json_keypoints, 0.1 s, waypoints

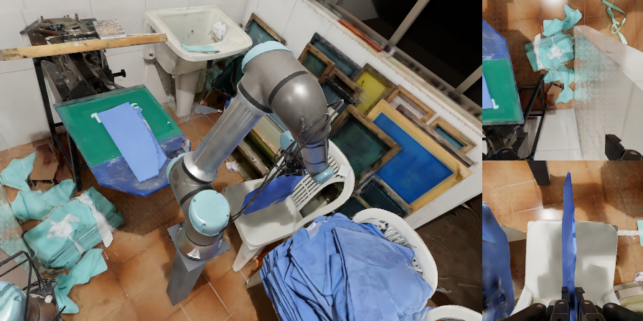R 94 -762 -7, 0 0 -100, 99 -10 0, 9. L 377 180 422, 46 3 -89, -3 100 2, 87. Camera -252 43 937, 40 -51 -76, -53 -80 26
{"right": {"points": [93.4, -762.2, 113.0, 79.3, -760.7, -7.0, 108.4, -763.7, -6.9]}, "left": {"points": [321.8, 176.3, 528.8, 375.4, 233.2, 423.1, 378.3, 126.0, 421.3]}}

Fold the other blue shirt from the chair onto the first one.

{"right": {"points": [125.6, -747.5, 146.4, 115.8, -749.0, 26.4, 135.7, -746.9, 26.4]}}
